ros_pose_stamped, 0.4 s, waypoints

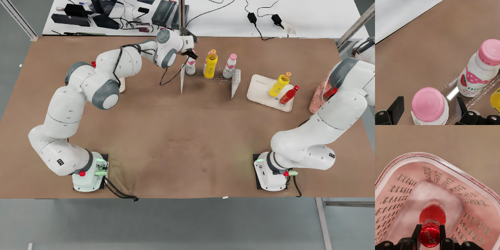R 459 -989 183, 9 0 -100, 3 -100 1, 27. L 662 -63 188, 43 -41 -80, -70 -72 0, 72. Camera -201 -21 1158, 36 -2 -93, 0 -100 2
right_pose: {position: {x: 0.4586, y: -0.9895, z: 0.1832}, orientation: {x: 0.999, y: 0.014, z: 0.043, w: 0.002}}
right_gripper: {position: 0.0273}
left_pose: {position: {x: 0.6619, y: -0.0629, z: 0.1880}, orientation: {x: 0.879, y: -0.358, z: 0.291, w: 0.117}}
left_gripper: {position: 0.0716}

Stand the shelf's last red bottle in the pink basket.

right_pose: {position: {x: 0.4578, y: -0.9893, z: 0.1826}, orientation: {x: 0.999, y: 0.014, z: 0.039, w: -0.001}}
right_gripper: {position: 0.0610}
left_pose: {position: {x: 0.6612, y: -0.0617, z: 0.1880}, orientation: {x: 0.879, y: -0.360, z: 0.288, w: 0.117}}
left_gripper: {position: 0.0131}
